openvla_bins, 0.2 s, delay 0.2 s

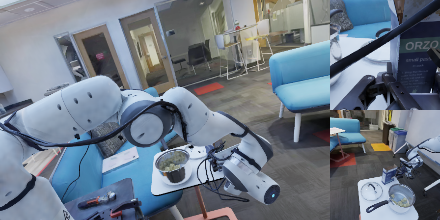R 251 224 910, -23 -11 97, 93 -32 19, 44. Camera 624, -28 -90 -32

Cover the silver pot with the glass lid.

128 128 128 128 127 128 221
